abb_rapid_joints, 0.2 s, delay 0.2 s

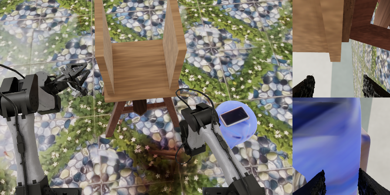R joints 20 192 76 68 77 -47, 337 -366 169, 47 -87 -16, 15 -10 98, 36. L joints 9 154 70 81 62 92, 513 241 425, 60 -80 -1, -2 0 -100, 57. Camera -4 -7 1288, 41 -1 -91, 0 -100 1
T_ROB_R: MoveAbsJ [19.9,192.3,76.3,67.8,77.0,-46.7], vmax, fine, tool0;
T_ROB_R: g_MoveTo 35.7;
T_ROB_L: MoveAbsJ [9.4,154.5,70.4,81.5,62.2,91.6], vmax, fine, tool0;
T_ROB_L: g_MoveTo 57.0;

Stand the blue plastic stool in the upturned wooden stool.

T_ROB_R: MoveAbsJ [20.6,186.7,73.8,68.0,79.6,-46.6], vmax, fine, tool0;
T_ROB_R: g_MoveTo 0.0;
T_ROB_L: g_MoveTo 56.5;
